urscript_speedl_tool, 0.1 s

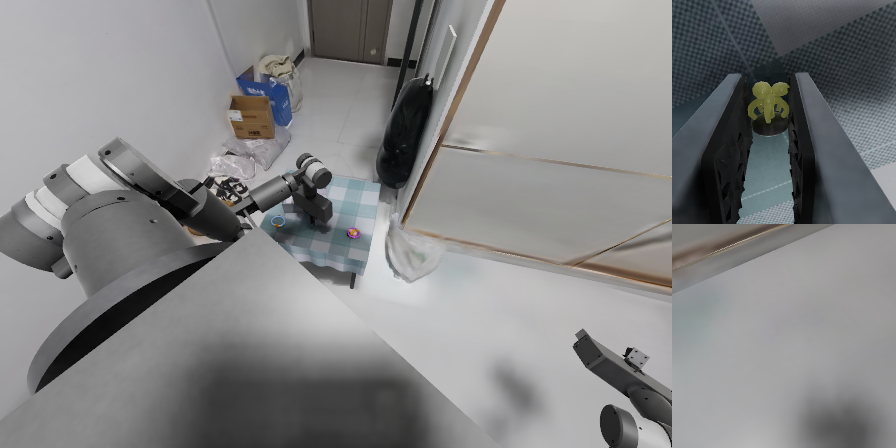R 672 652 62, 52 65 54, 72 -1 -69, 86. L -86 757 524, 1 100 -1, 79 -1 -62, 12. Base. Head 42 56. Camera 792, 0 83 56, 100 0 0

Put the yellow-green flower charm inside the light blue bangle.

speedl(in_tool([0.000, 0.000, 0.000, 0.00, 0.00, 0.00]), a=5) # right
rq_move(0) # right
speedl(in_tool([-0.126, -0.215, -0.010, -0.07, 0.22, -0.04]), a=5) # left
rq_move(238) # left
set_base([0.000, 0.000, 0.00])
set_head([0.00, 0.00])
